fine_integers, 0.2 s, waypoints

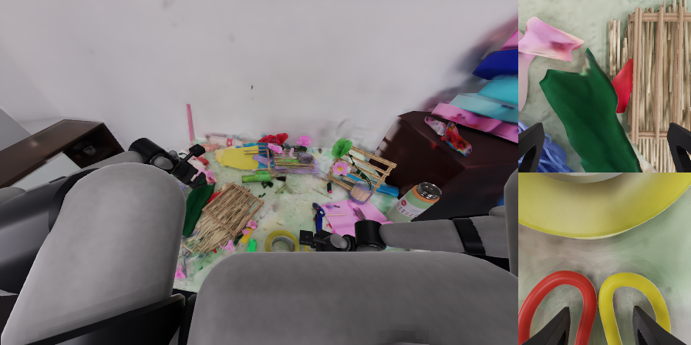R 266 -141 22, 7 33 -94, 98 -21 0, 44. L 505 311 176, 39 -24 -89, -60 -80 -5, 89. Base. Camera 64 60 663, 69 0 -72, 0 -100 0
26647,-14137,2189,-22487,-18247,-3926,4418,50492,31125,17599,27953,-9569,6930,8889,0,0,0

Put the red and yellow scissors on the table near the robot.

26647,-14137,5189,-22524,-18243,-3877,4621,50388,31184,17526,27963,-9540,7104,8993,-85,-20,-10
